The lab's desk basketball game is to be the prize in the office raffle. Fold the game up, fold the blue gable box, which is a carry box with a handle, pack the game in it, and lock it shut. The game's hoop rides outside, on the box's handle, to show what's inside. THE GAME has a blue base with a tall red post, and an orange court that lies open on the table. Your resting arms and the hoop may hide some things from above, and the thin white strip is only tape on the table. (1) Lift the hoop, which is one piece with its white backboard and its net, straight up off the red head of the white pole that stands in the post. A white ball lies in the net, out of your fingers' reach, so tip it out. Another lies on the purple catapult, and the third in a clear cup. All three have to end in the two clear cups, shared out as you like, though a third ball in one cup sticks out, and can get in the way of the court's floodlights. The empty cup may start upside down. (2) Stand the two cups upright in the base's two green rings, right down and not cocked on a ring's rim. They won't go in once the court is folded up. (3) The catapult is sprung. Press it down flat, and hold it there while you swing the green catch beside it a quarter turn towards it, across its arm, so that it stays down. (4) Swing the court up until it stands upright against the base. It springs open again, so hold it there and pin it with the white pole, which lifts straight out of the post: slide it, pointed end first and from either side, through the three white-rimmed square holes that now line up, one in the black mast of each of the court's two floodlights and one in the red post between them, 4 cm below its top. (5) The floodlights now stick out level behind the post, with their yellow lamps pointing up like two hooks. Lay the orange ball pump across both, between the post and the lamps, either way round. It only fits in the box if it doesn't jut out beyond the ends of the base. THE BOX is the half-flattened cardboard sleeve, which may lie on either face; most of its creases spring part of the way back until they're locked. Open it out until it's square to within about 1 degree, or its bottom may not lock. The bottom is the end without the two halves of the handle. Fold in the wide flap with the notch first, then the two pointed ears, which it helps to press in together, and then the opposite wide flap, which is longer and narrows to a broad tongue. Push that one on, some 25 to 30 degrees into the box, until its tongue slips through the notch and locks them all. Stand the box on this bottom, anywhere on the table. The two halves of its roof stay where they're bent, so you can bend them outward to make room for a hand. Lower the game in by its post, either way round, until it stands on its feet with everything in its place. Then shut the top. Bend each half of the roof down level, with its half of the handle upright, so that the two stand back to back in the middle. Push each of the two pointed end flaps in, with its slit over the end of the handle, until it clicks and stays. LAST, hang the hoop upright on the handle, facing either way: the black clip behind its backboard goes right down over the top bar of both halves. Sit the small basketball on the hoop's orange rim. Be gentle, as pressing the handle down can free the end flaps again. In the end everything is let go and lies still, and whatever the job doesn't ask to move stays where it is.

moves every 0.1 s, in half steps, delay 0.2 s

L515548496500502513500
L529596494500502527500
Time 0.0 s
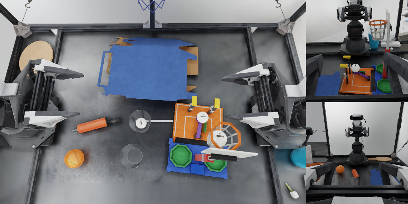C573 R539597280400501501499498400081 L456593282600495503503501400080

L539626493500502536500
L542634492499502539500
L539634493499502539500
L539634493500502540500
L539632493501502538500
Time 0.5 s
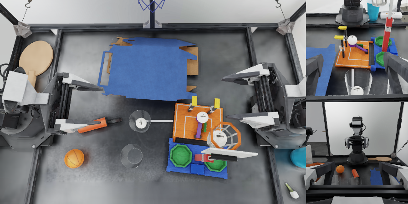C573 R539597280400501501499498400081 L465621280597524501501501400080

L539628493500502536500
L541616493500502531500
L543608494499502529500
L529562494499502515500
L517520497
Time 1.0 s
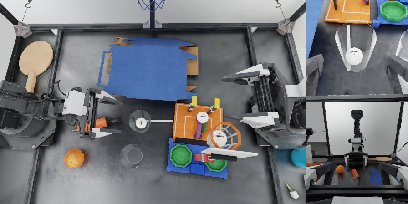C573 R539597280400501501499498400081 L472650279586552500499501400080

L510494498
L509488500
L509486500
L509486500
L506490501
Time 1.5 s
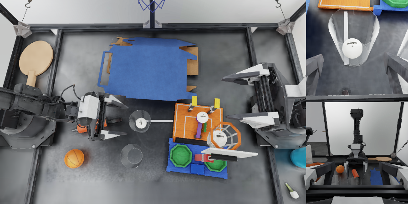C573 R539597280400501501499498400081 L473652278585553499499501400080

L504492500
L502494501
L502494501
L502496501
hold
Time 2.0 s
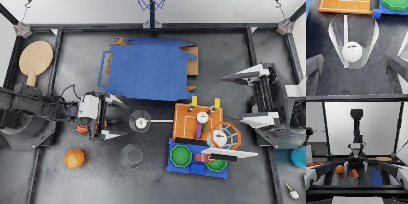C573 R539597280400501501499498400081 L474651278586552499499501400080

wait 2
L525514499
L550528498
L553532497
L541528498
L528520498
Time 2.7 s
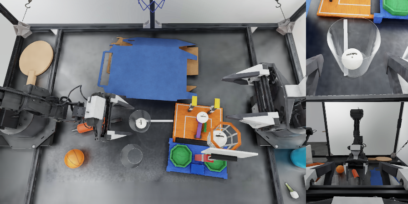C573 R539597280400501501499498400081 L481653278586551499499501400080

L519516498
L513512497
L511510496
L508508497
L503508499
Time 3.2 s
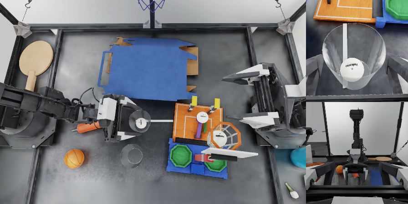C573 R539597280400501501499498400081 L486656278586551500499500400080

L501506498
L498504499
L498504499500500500476
L498504499502500501476
L498504499502500501485
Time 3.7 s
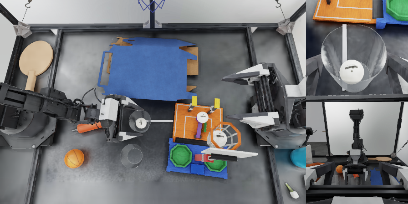C573 R539597280400501501499498400081 L486656278586551500499500400071

L498504499502502501486
L498504499500502500486
L498504499
L497504501
L496504500
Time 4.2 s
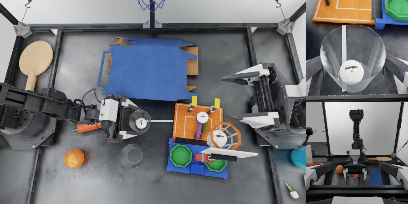C573 R539597280400501501499498400081 L486656278586550499498501400071

L496504500
L496504500
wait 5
L500464500
L500426500
L507422495
L518436491499500493490
L543452472498500490490
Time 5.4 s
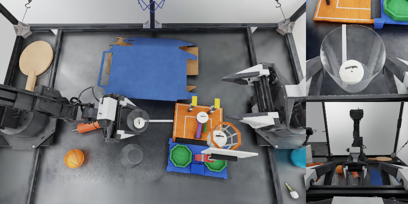C573 R539597280400501501499498400081 L485650278585553499499500400071

L564456456500502487490
L594454426498504481490
L616452410495502478490
L628446398494502475490
L631444397494502475490
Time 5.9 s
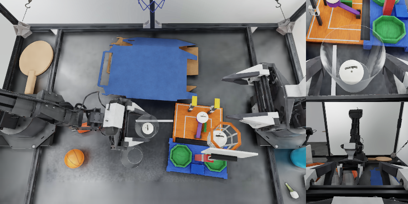C573 R539597280400501501499498400081 L497645267588548498498500400071

L608450417495500478490
L584456437494500481490
L551466465495500487490
L532472480498500490490
L520488490500500491490
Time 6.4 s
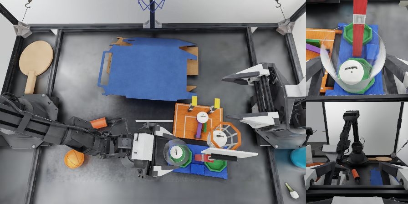C573 R539597280400501501499498400081 L517642251592539495496497400071

L517500493500500491490
L512492493500500491490
L511482492500500491490
L510474494497500492490
L511472492497502492490
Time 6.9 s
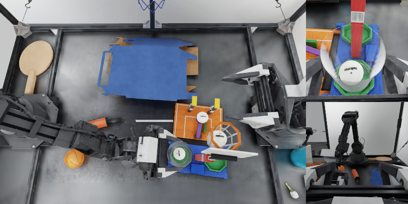C573 R539597280400501501499498400081 L518645251592538497497498400071

L510472494499502493490
L509472495499500493490
L509476495499500493490
L509476495
L504482495
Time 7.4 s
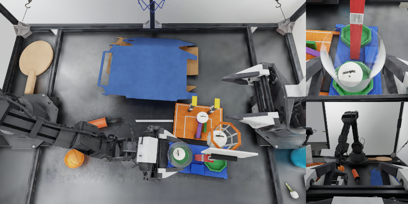C573 R539597280400501501499498400081 L518644250593536496497497400071

L501488498
L501490498
L500492500
L500496500
hold
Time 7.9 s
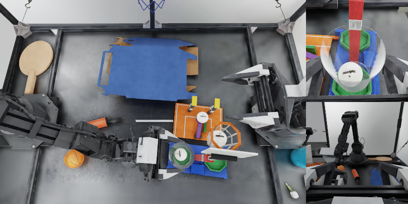C573 R539597280400501501499498400081 L519642250594535496497497400071

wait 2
L502504501
L501510503
L501518503
L500526504
L499532506
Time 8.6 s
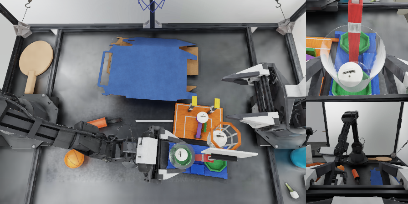C573 R539597280400501501499498400081 L519641250594533495496497400071

L498538504
L496536505
L494536504
L493536505
L490534506
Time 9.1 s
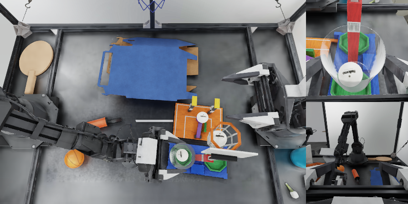C573 R539597280400501501499498400081 L520643249595532495496496400071

L488536507
L487536509501500507490
L488536507501500507490
L490534506502498510490
L495536506504498515490
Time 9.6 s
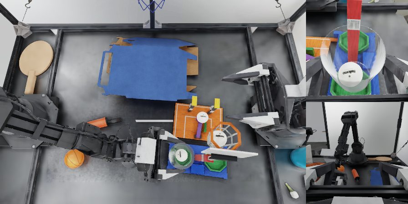C573 R539597280400501501499498400081 L519644249595532495496496400071

L500538504504498520490
L511534501505500527490
L519530498506500534490
L513526500503498526490
L505522503496498513490
